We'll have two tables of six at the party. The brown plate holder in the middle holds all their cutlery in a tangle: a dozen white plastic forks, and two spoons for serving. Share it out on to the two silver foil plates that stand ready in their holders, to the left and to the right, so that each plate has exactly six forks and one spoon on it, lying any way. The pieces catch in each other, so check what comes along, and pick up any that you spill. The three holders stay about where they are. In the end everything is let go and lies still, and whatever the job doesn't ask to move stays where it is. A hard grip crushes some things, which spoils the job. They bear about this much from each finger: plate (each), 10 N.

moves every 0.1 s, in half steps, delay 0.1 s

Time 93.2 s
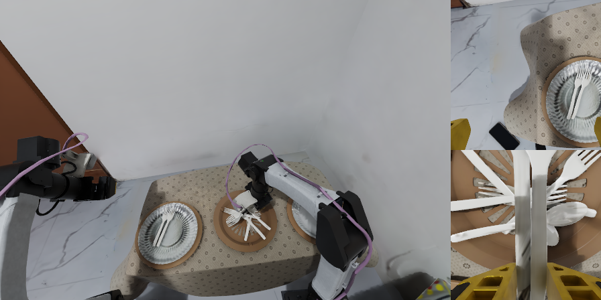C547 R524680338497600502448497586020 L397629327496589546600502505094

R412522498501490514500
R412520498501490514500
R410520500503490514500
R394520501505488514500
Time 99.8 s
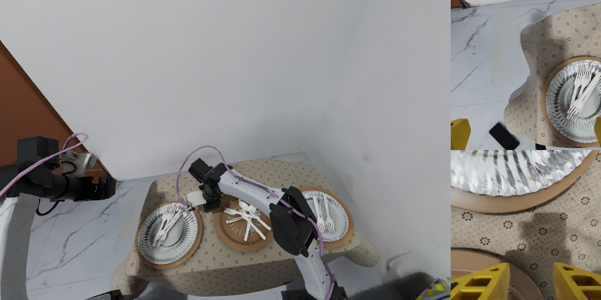C547 R482684343475596510474484595032 L397629327496589546600502505094

R672480470475606487500
R666486457477604487500
R656490451479602485500
R647494444479598485500
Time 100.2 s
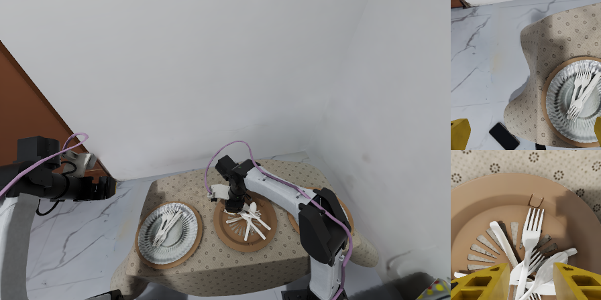C547 R508682338485599507524497597032 L397629327496589546600502505094

R633498440481592485500
R621500437483584485500
R605502439485576485500
R586502446489564485500
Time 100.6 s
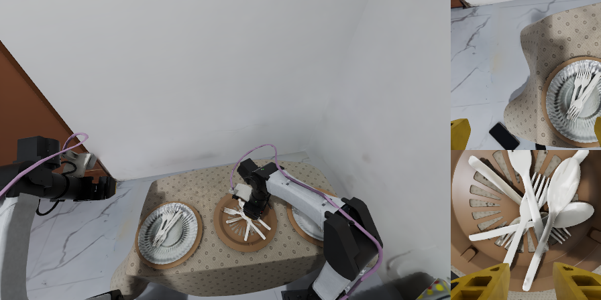C547 R526682330492600503562503579032 L397629327496589546600502505094

R568502455491550488500
R550500466494536490500
R533500477496522490500
R523498483496514492500
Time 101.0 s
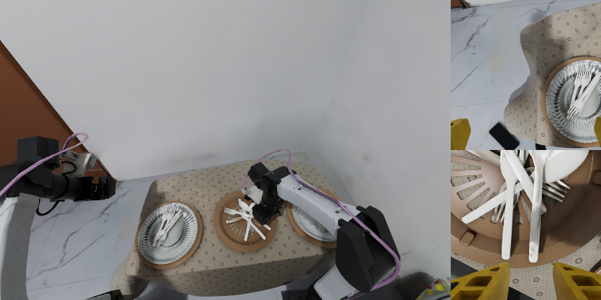C547 R532682326495600501575504566032 L397629327496589546600502505094

R521500487498508492500
R519500487498506494500
R519500489498504494500
R519500489498504494500
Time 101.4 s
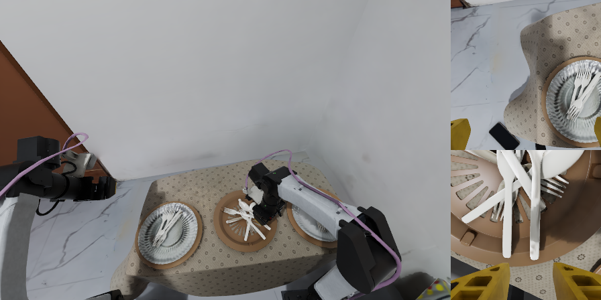C547 R533682325495600500577504563032 L397629327496589546600502505094

R516498491498502494500
R512498493
R506498496
R504500498
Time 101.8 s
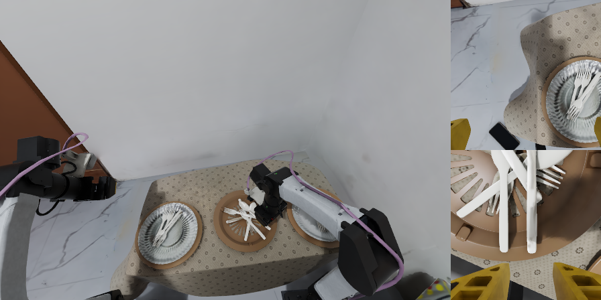C547 R535682324498600500578502563032 L397629327496589546600502505094

hold
hold
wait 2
R492528508
R485558515
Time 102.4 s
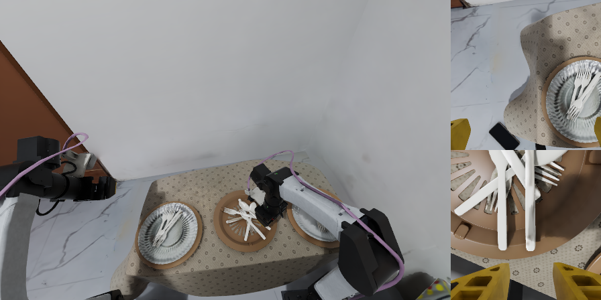C547 R535682324498600499578502562032 L397629327496589546600502505094

R479580523
R479582523
R483572523
R485554519506498504500
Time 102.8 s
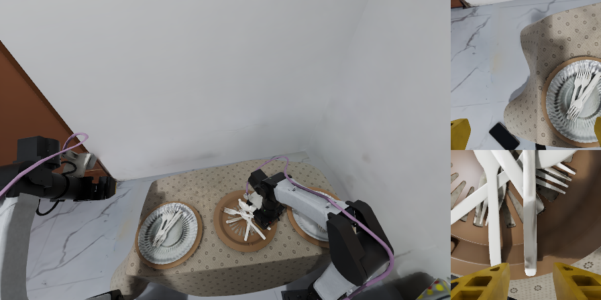C547 R535692325499600497578502562032 L397629327496589546600502505094

R485546517506498504500
R487538515
R487530511
R490522510
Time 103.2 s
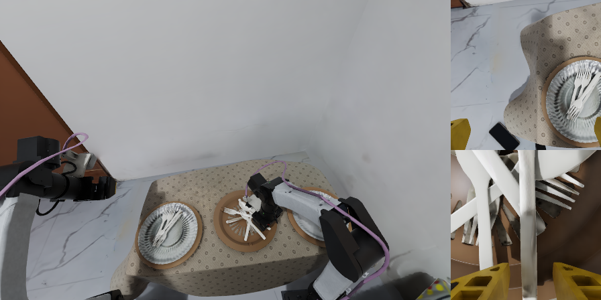C547 R535697326498600499578502562032 L397629327496589546600502505094

R492516506
R492516504500498500495
R494516502498498500495
R494514502498498500494
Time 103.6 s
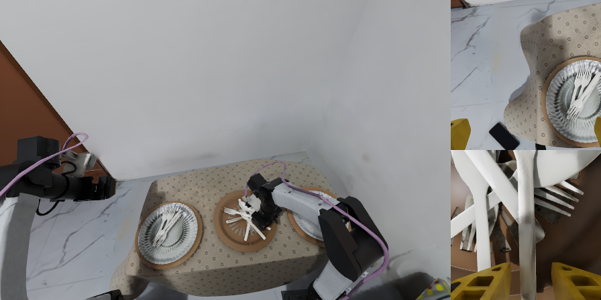C547 R534698327498600500578502562028 L397629327496589546600502505094

R494512502498498500494
R494506502500498500494
R496502500500498500494
R496500500500498500494
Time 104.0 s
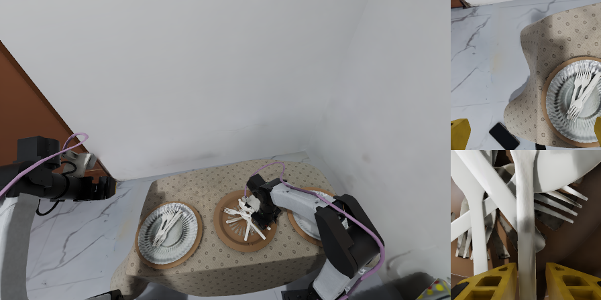C547 R534700327498600500578502562020 L397629327496589546600502505094

R498500500500500500494
R498500500500500500494
R500500500500500500495
R500500500500500500495
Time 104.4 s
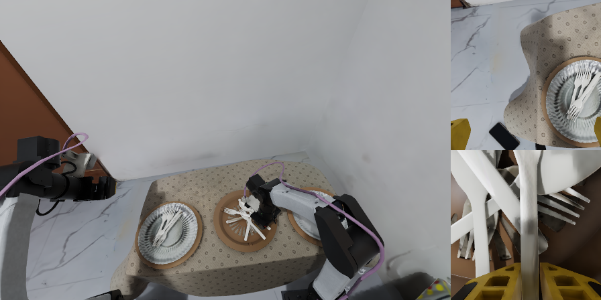C547 R533700327498600500578502563012 L397629327496589546600502505094

R500500500500500500495
R500500500500500500495
R500500500500500500495
R500500500500500500495
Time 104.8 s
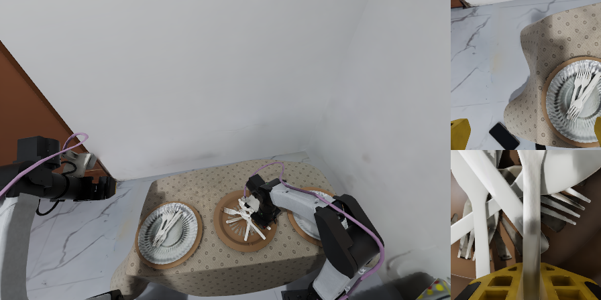C547 R533700327498600500578502563010 L397629327496589546600502505094

R506478492500500500507
R511456486
R513432485
R511410488
R508400494
